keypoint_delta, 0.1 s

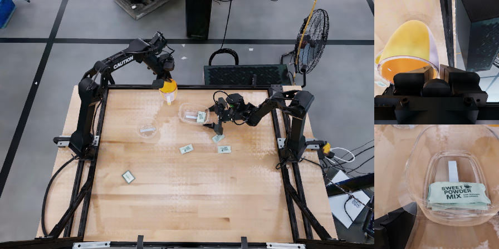R 99 996 489, -85 50 15, 17 -1 99, 76. L -80 904 645, 50 87 -5, 18 -4 98, 7. Camera 1020, 0 91 41, 100 0 0

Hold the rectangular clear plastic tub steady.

R500500500502500514497501486 L498472479490506495496504509
